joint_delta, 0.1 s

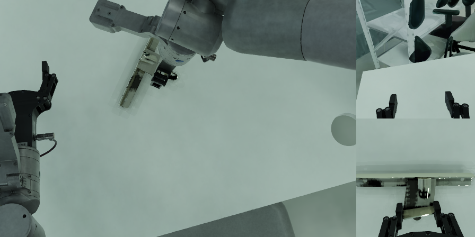R joints 82 13 -113 -71 101 52 -9, 460 5 45, 12 16 -98, 81 -59 0, 43. L joints 20 14 0 -119 -12 24 -4, 466 228 182, 95 -14 -27, -14 -99 0, 71. Camera 172 54 1022, 19 -5 -98, -26 -96 0

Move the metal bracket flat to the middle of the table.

R496496496511493495506457
